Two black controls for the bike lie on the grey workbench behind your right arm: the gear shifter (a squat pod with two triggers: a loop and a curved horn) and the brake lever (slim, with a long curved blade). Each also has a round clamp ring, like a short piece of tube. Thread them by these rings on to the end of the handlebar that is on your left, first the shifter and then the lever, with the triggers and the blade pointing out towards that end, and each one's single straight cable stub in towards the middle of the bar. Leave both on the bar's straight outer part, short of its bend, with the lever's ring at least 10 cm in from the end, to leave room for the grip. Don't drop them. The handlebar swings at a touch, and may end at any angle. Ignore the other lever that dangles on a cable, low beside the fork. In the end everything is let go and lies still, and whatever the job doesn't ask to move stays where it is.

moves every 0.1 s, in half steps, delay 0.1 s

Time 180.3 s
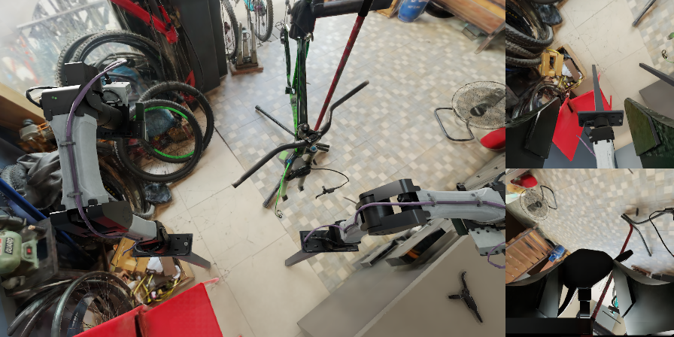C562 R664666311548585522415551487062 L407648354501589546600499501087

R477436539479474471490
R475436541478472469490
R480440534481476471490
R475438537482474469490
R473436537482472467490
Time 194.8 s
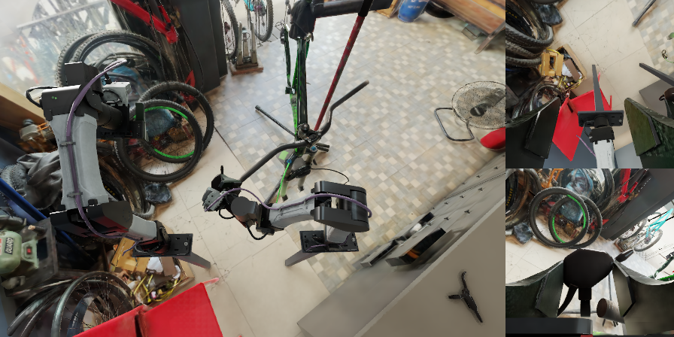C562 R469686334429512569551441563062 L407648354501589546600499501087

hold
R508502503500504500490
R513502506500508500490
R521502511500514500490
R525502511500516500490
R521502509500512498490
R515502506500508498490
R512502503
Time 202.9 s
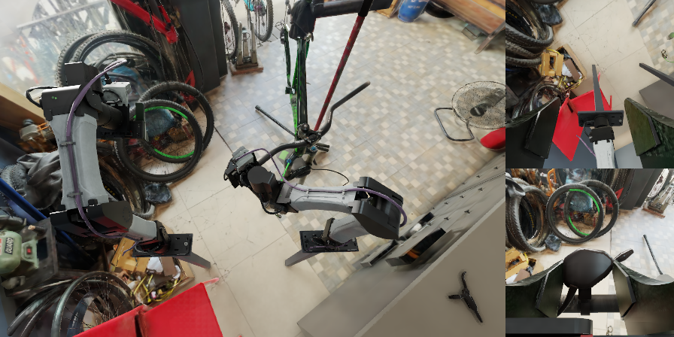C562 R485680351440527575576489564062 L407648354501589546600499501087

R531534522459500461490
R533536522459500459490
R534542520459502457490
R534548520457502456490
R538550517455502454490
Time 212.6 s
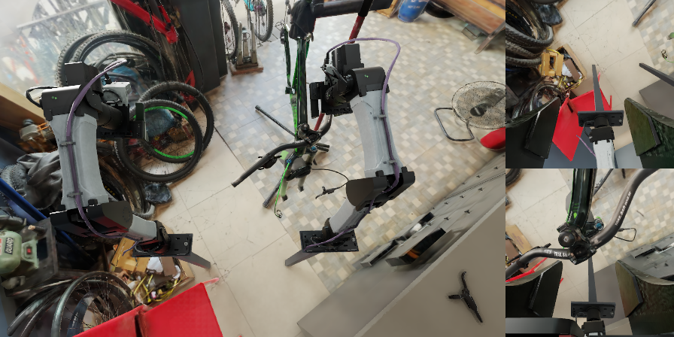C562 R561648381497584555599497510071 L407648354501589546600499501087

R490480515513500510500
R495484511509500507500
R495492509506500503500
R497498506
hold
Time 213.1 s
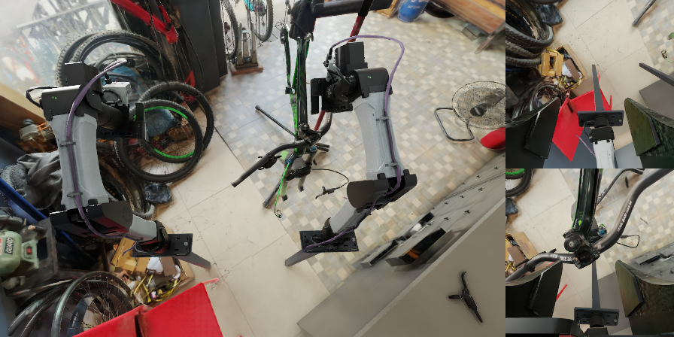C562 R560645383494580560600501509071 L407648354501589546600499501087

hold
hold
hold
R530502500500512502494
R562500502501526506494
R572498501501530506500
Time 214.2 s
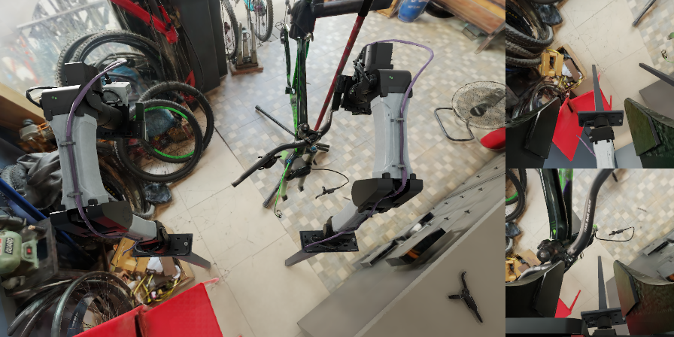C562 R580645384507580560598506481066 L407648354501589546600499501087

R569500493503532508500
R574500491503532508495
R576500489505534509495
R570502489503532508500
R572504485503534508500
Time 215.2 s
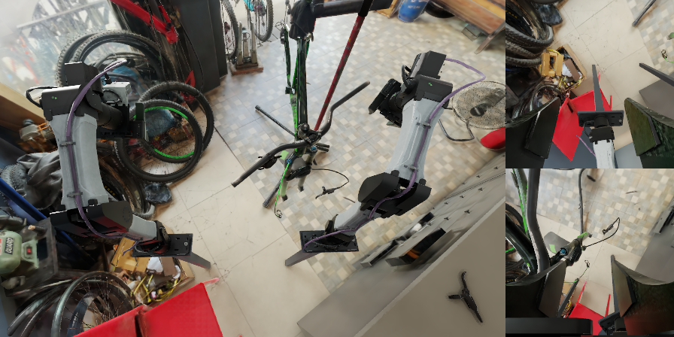C562 R612647377526580555578516439062 L407648354501589546600499501087

R573514479503532508500
R575518477503534510500
R571518479503532510500
R572520475501532510495
R574524473501532510495
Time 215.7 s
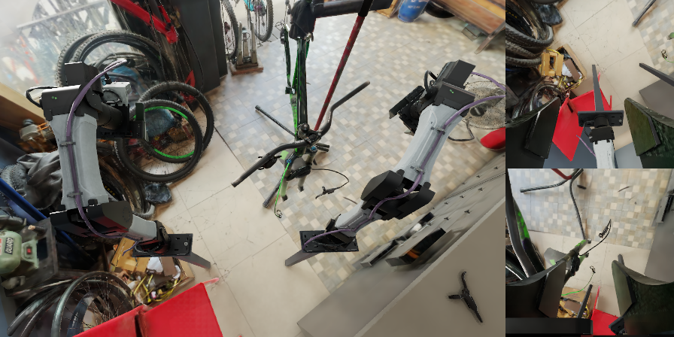C562 R627647371535579550561521424060 L407648354501589546600499501087

R572530475501532510500
R576536473500534512500
R576538471500534512500
R576538471500532512500
R577540467500532514500
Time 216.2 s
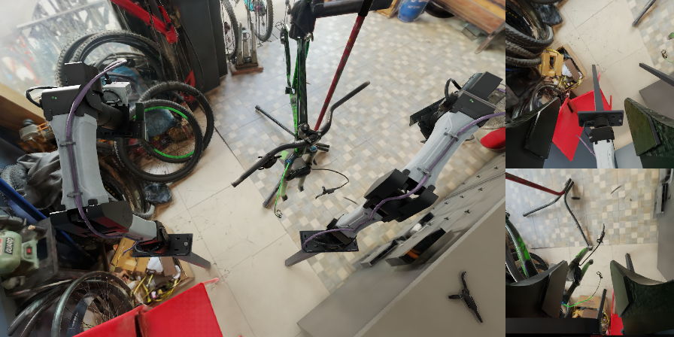C562 R643650361544579542539526412057 L407648354501589546600499501087

R575542465500532514500
R573542465500532514500
R573542461500532514500
R572544459500532514500
R572544457502532512500
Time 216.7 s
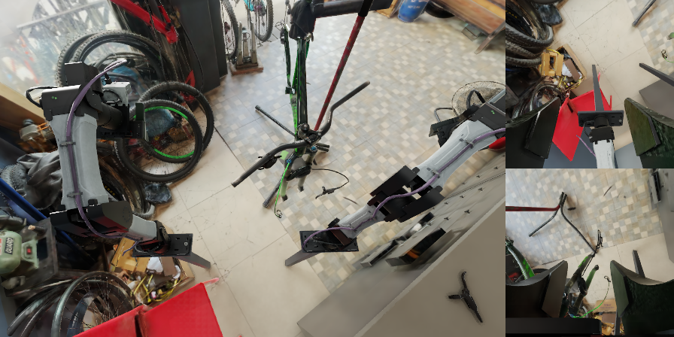C562 R655653352547581534519529406057 L407648354501589546600499501087

R571544452502532512500
R571544450502532512500
R571548448502532512500
R570552444502532514500
R566550442504532513500
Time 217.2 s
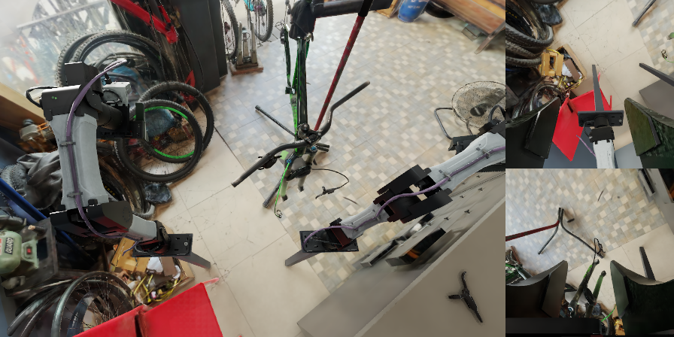C562 R670658339551582524494532406057 L407648354501589546600499501087

R564550440504532513500
R547544462503524510500
R545546461502522512500
R546550453504524513500
R554554440504528513500
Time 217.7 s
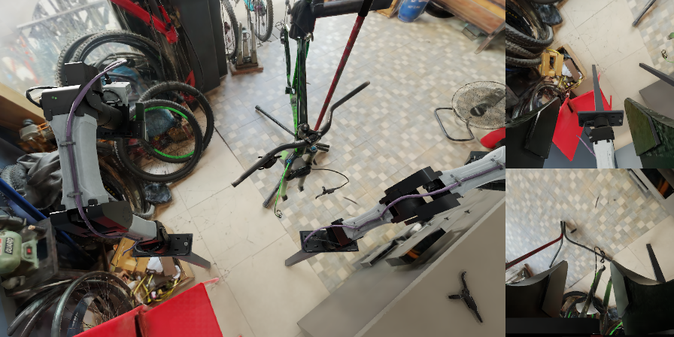C562 R677661330552583519478535409057 L407648354501589546600499501087

R547548449503524510500
R542550451502524512500
R543554449504524513500
R548558438504528513500
R541552445503522510500
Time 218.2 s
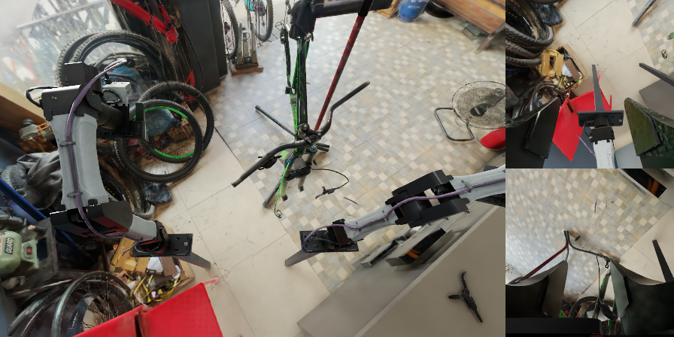C562 R686667316552584511459536416057 L407648354501589546600499501087

R539552444505522511500
R537554444505522511500
R541560435506526513500
R533558446504522513500
R531558443504522513500
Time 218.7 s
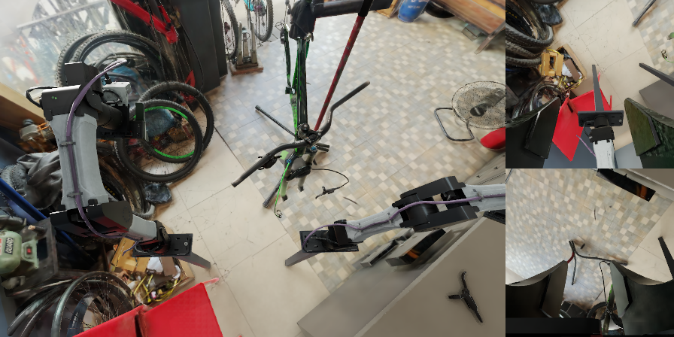C562 R692673303551586505445537425057 L407648354501589546600499501087

R533556444505522511500
R537560430507526511500
R531554443505520509500
R530554441505520509500
R530552441507520507500
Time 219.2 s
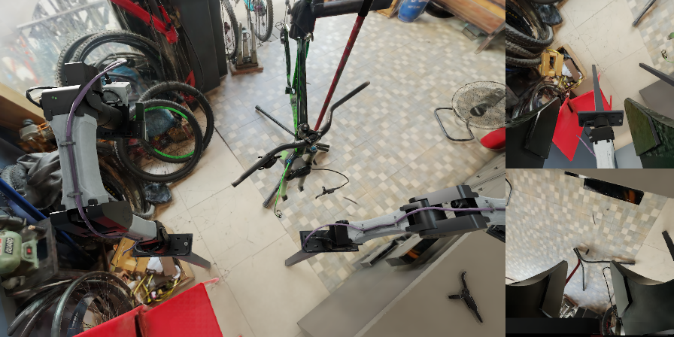C562 R697679291549587500434538435057 L407648354501589546600499501087

R533560432507524509500
R527556443507520509500
R526558441507520509500
R526552441507520505500
R529556431507522505500
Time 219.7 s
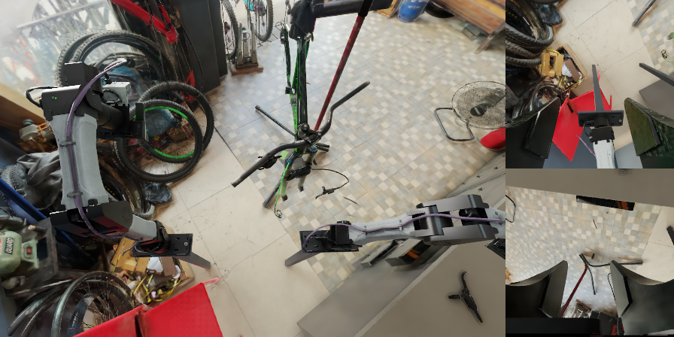C562 R700686279547588497425538446057 L407648354501589546600499501087

R525552443505518505500
R523558442505518507500
R523558442507520507500
R525564431507522505500
R521554442505518505500
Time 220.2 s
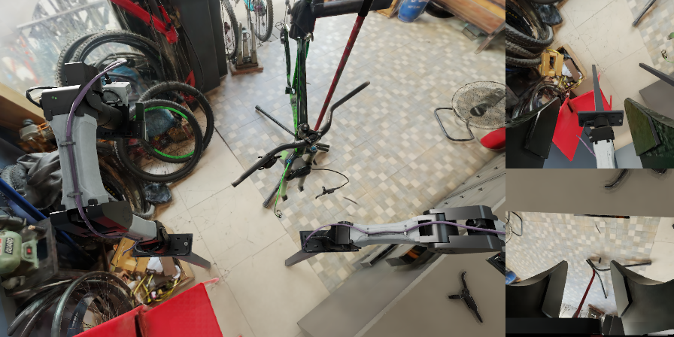C562 R702695267544590494417537458057 L407648354501589546600499501087

R518558440505518505500
R519560442507518505500
R520570434507520505500
R517562446507516505500
R511568445507516505500
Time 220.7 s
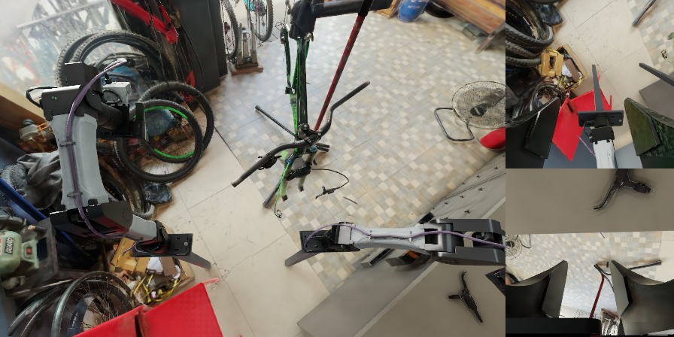C562 R704703256541591491412537469057 L407648354501589546600499501087

R513568447507516505500
R515578441507518505500
R512570451507514505500
R510578455507514505500
R510580455507514505500
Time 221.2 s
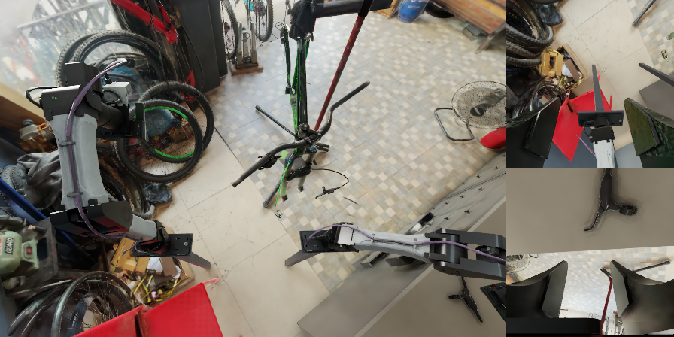C562 R705714246539591490409537480057 L407648354501589546600499501087

R512586453508514503500
R509578461505510505500
R506574470505508505500
R511566479504506502500
R512562483504504502500
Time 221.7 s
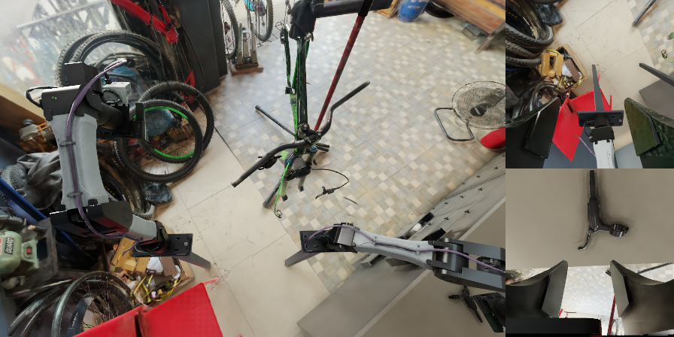C562 R705724240538592489408536486057 L407648354501589546600499501087

R510560485504504502500
R506556485503504504500
R502552486503504504500
R502548488503502504500
R502548488503502504500
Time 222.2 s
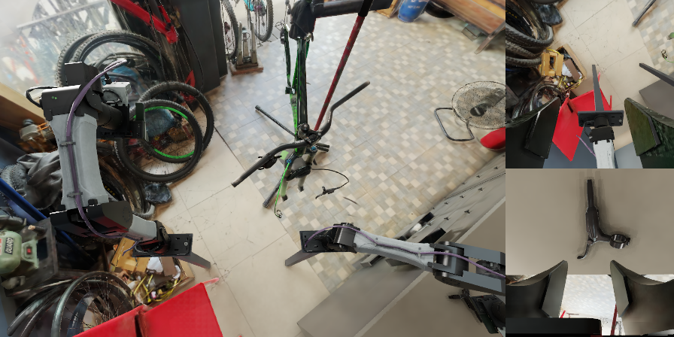C562 R707729238538592489408537488057 L407648354501589546600499501087

R499550490505502505500
R499550490505502505500
R499546492505502505500
R499538494503502504500
R499534496503502504500
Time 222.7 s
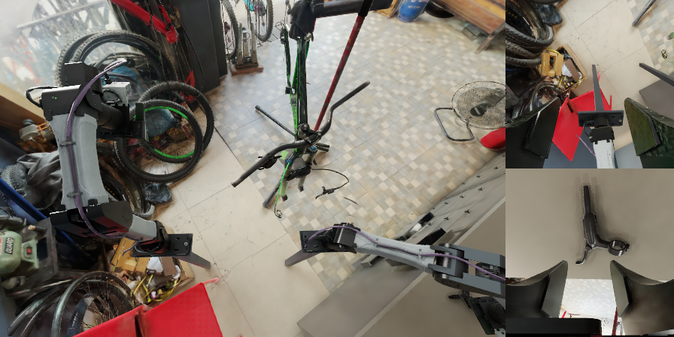C562 R707732237538592489408537489057 L407648354501589546600499501087

R499532496503502504500
R496532498503500506500
R496532498503500506500
R494530499503500506500
R490522501503500506500
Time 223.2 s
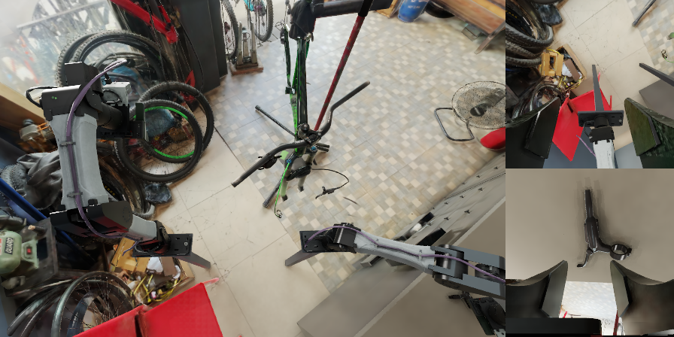C562 R708735236538592489408537489057 L407648354501589546600499501087

R492510501
R496500501
R496498501
R496500503
R496502503
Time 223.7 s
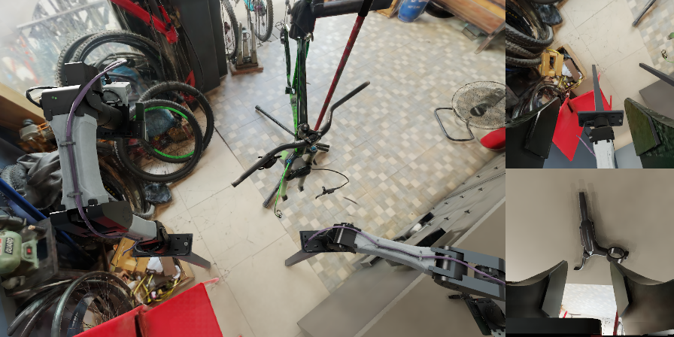C562 R707736236537592490407536490057 L407648354501589546600499501087

R496502503
hold
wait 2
R508518501502500498493
R516534500504498497493
R522548499505498495489
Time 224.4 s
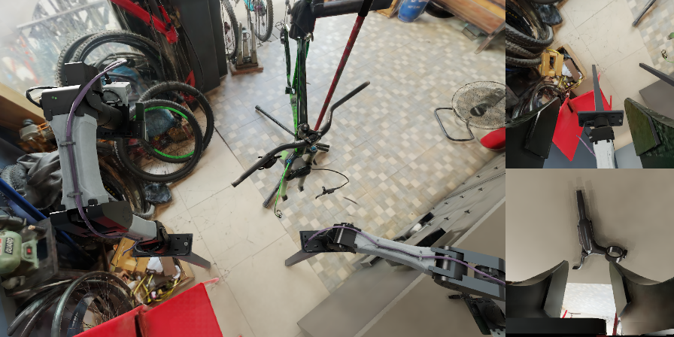C562 R707738237536593491407535490050 L407648354501589546600499501087

R527550497505498493493
R525530495503498492495
R523528495501498492494
R517526496501500496495
R517524494
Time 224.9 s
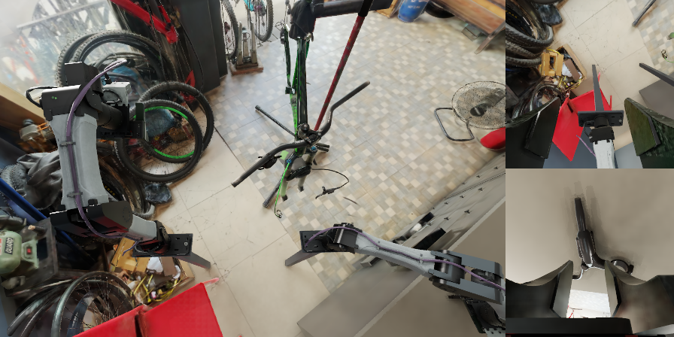C562 R710744237537593495407537491039 L407648354501589546600499501087

R519520492
R517518494
R517516496
R517514496
R517512496
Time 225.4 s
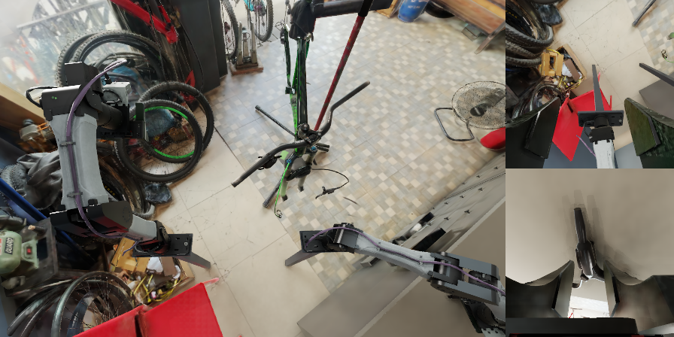C562 R711748236538592495408537491039 L407648354501589546600499501087

R512508498
R510506499
R508504499
R508504499
R508504501
R508504499
R508504499
R506504499
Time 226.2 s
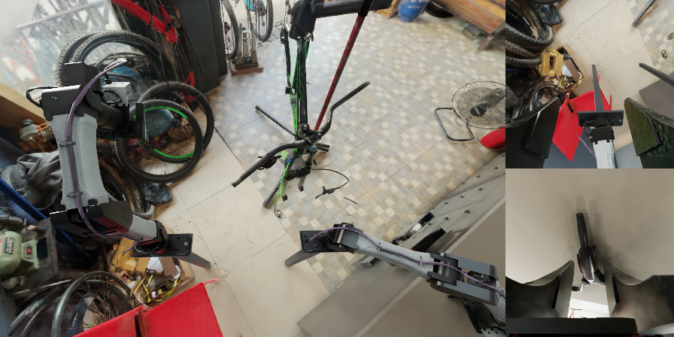C562 R712749236538592494408538490039 L407648354501589546600499501087

R504504499
R502504498
R502504498
R500504500
R500504500
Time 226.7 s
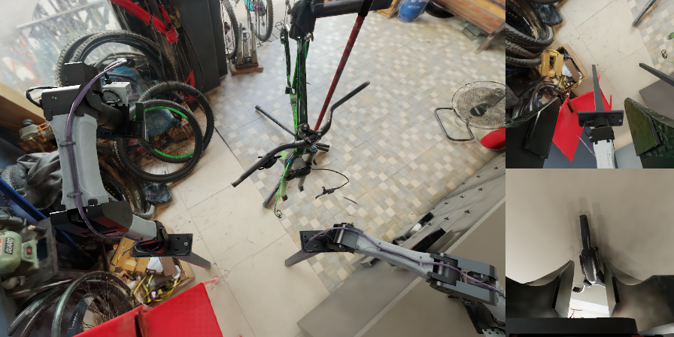C562 R713749235539592494408539490039 L407648354501589546600499501087

R498504500
R496504499
R496504499
R496504499
R496504501
R496504501500500502460
R496504501500500502460
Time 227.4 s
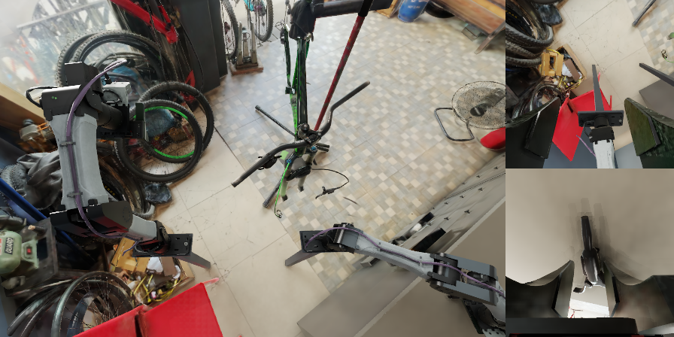C562 R713749235540592494408539491027 L407648354501589546600499501087

R496504499500500502474
R496504499500500502473
R496504499500500502473
R496504499
R496502501
R496488501
R496474501
R493426507498498500490
R492380515
R490338533498494500490
R500340528497494496490
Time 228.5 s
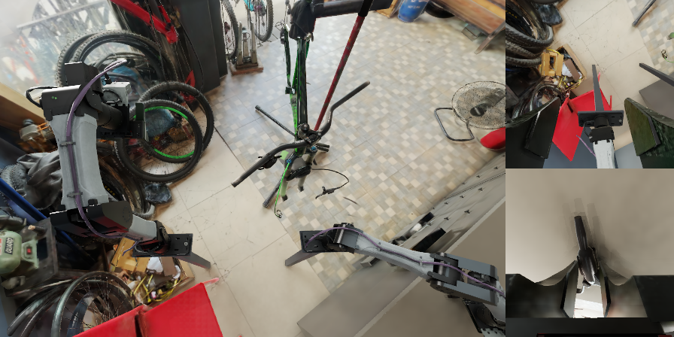C562 R711745238536593496407536491027 L407648354501589546600499501087

R512354520493494491490
R508344529493492489490
R499378524495494493490
R496394518497496496490
R501408510495496493490
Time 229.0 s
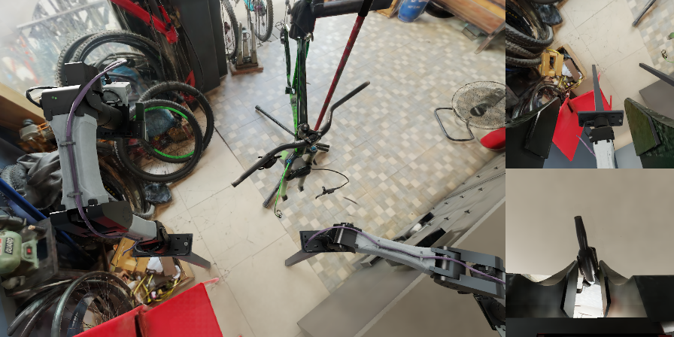C562 R712733241538592496408537488027 L407648354501589546600499501087

R499418504495498493490
R502418502495498493490
R502418502495498493490
R506418501495498491490
R510428499493498489490
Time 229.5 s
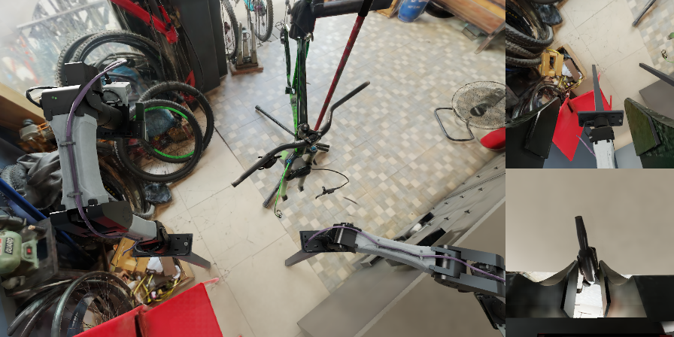C562 R711728242538592495408537488027 L407648354501589546600499501087

R510448499495498491490
R506476501
hold
R498514500
R498514500
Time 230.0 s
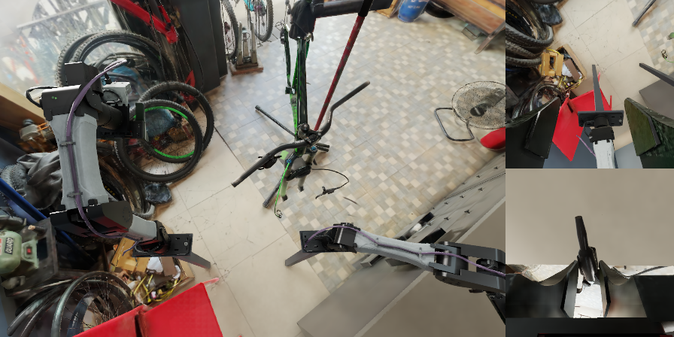C562 R712721242541591494409540486027 L407648354501589546600499501087

R500512498
R500512498
R500512498
R500512498
R500512498
R500512498
R500510500
R497470524500496500490
R494430548498492500490
R489396575496486498490
R486358595495484493490
R489364569495488489490
R484360566494488487490
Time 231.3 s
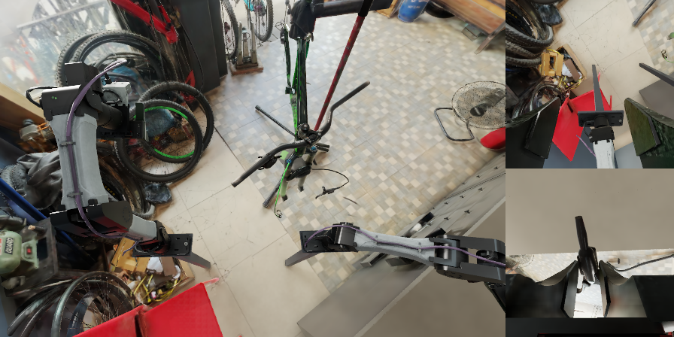C562 R711711255540591497410539478027 L407648354501589546600499501087

R473374571495488491490
R457384587497486496490
R451380603495482495490
R447376616495478491490
R445374616495478491490
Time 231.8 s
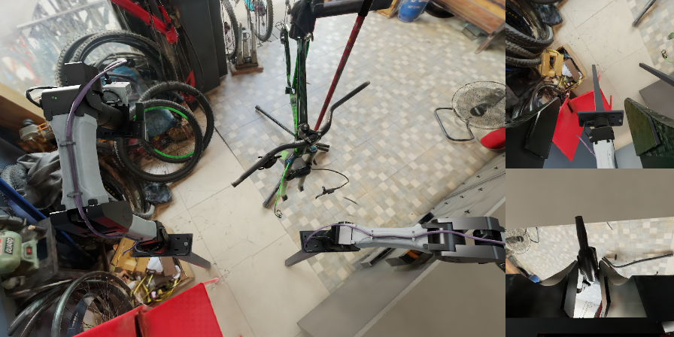C562 R707693271544590499415541468027 L407648354501589546600499501087

R438384609495478491490
R432394604495478491490
R430414592497480494490
R433424580497482494490
R439432569497484494490
